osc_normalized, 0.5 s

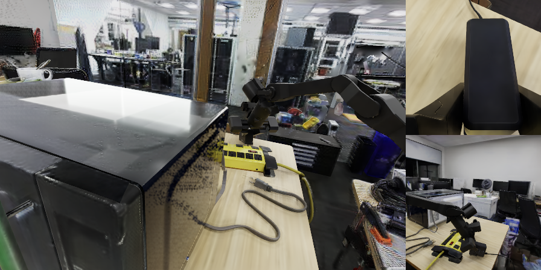R 511 -359 53, 32 -47 -82, -81 -58 2, 28. Camera 367 413 358, 37 -84 -39, -90 -44 9

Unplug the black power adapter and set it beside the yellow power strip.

[-0.006, 0.005, 0.004, 0.005, -0.003, -0.005, 1.00]
